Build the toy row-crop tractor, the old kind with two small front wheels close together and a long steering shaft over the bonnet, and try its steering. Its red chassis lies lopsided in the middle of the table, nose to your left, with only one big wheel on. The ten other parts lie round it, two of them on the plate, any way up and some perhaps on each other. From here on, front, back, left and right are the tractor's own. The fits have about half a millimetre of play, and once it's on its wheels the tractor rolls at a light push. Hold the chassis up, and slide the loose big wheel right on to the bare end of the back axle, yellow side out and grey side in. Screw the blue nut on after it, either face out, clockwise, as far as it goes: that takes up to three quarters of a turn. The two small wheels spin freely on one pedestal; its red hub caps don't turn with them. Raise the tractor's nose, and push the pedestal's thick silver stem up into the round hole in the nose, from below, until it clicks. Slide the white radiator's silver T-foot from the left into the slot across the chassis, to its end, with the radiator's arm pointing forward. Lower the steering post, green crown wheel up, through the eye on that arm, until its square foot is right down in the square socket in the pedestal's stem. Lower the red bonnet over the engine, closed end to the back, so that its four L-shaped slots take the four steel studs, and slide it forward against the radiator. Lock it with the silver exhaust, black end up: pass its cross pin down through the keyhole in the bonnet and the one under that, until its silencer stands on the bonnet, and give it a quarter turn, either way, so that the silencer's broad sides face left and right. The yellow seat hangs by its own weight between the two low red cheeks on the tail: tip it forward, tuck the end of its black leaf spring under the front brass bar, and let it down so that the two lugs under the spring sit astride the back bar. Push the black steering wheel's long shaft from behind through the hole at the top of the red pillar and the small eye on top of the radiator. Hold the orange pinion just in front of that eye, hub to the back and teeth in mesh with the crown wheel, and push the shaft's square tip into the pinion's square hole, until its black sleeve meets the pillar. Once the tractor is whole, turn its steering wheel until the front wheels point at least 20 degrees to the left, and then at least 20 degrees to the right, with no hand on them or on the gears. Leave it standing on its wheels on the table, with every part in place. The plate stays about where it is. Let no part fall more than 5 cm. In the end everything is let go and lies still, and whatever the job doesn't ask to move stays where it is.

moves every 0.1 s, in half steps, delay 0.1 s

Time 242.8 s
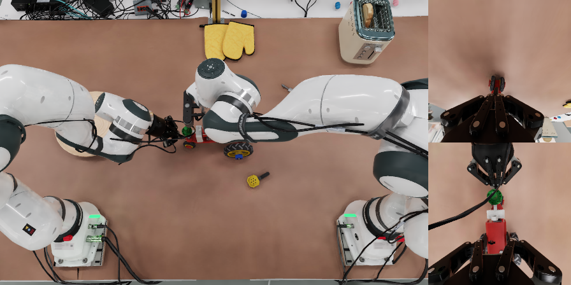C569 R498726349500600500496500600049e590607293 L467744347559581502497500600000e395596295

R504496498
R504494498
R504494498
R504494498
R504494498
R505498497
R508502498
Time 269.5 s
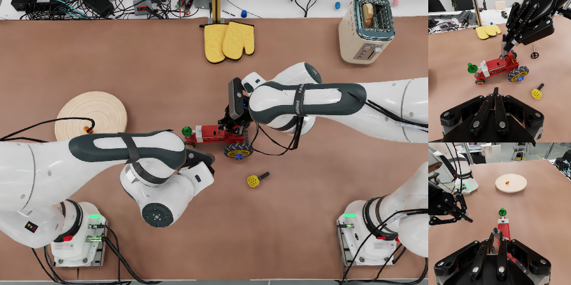C569 R503707344437578497497501600019e617592284 L489717317523577560594498466000e387590265

R471506514 L489506508
R473506513 L489504508
R476510511 L490504508
R482510510 L491504505
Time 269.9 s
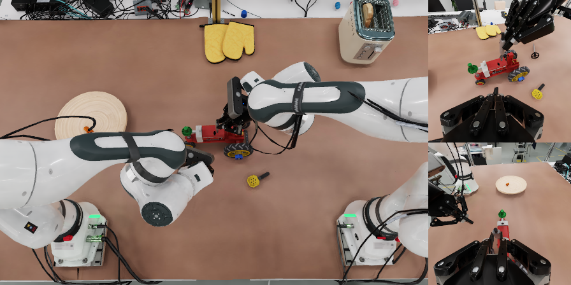C569 R502706344436577498496500600019e616593284 L488718318523576560594498466000e387590266

R490510508 L495502503
R496504505
hold
R503494501
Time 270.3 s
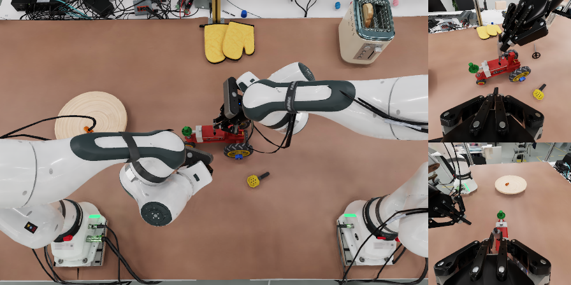C569 R499708346436577498496500600019e613594286 L487718318523576560594498467000e387590266

R504494498
R505494497
R505496497
R505496497
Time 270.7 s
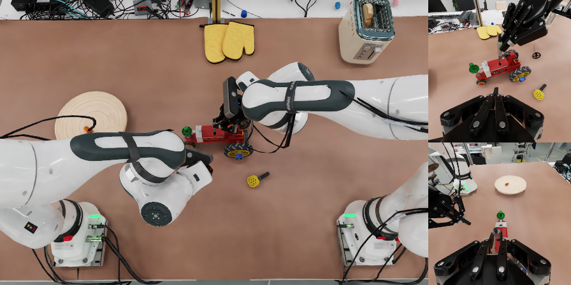C569 R499708346436577498496499600019e613594286 L487718318522576561594499467000e387590266

R505496497
R505496497
R505496497
R505496497
R505496497
R505496497
R505498497
R505500497
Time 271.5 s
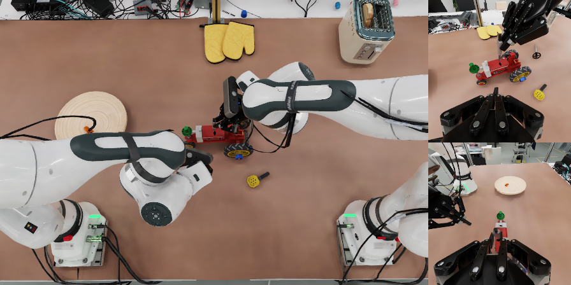C569 R499708346436576498496499600019e613594286 L487718318522576561594499467000e387590266

R505502497
R504502498
hold
hold
